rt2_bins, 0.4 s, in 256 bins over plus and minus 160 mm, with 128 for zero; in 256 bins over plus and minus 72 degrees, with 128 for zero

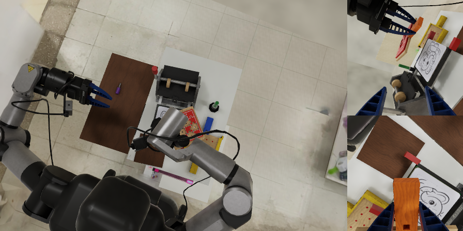R 308 -26 183, -3 14 -99, 70 71 8, 29. L 346 209 228, 6 -97 -22, -48 16 -86, 49. Camera 228 -119 1245, 16 8 -98, 41 -91 0

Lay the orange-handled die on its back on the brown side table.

0 128 128 128 127 120 181 255 129 162 134 126 140 133 131
